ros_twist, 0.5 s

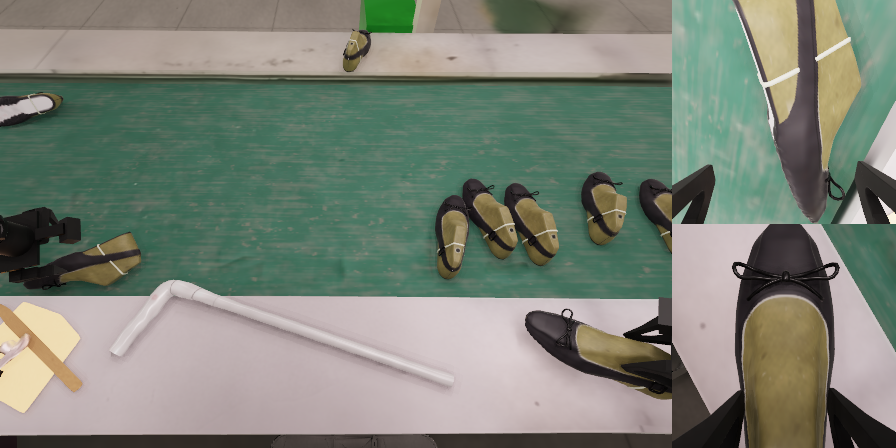R 279 -411 129, 23 42 -88, 87 -49 -1, 51. L 491 626 71, 31 -1 -95, -93 -23 -29, 87. Base. Head 0 57. Camera 161 62 674, 55 -1 -84, 0 -100 1

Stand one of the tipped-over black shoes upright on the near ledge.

right_twist: {linear: {x: -0.002, y: -0.006, z: -0.034}, angular: {x: 0.00, y: 0.00, z: -0.01}}
right_gripper: {position: 0.011}
left_twist: {linear: {x: 0.000, y: 0.000, z: 0.000}, angular: {x: 0.00, y: 0.00, z: 0.00}}
left_gripper: {position: 0.086}
cmd_vel: {linear: {x: 0.000, y: 0.000}, angular: {z: 0.000}}
head: {pan: 0.00, tilt: 0.00}
